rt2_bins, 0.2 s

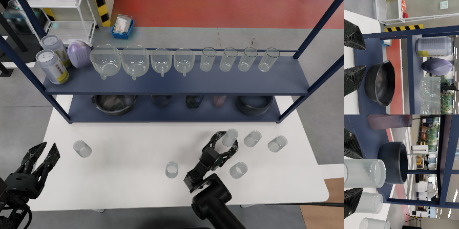R 477 -267 74, 69 -71 -13, -71 -70 1, 48. L 401 390 205, 96 -13 -26, -14 -99 0, 28. Camera 148 16 849, 49 -5 -87, -3 -100 3

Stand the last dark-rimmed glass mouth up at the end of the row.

0 132 121 169 114 134 156 165 128 128 128 128 128 128 175
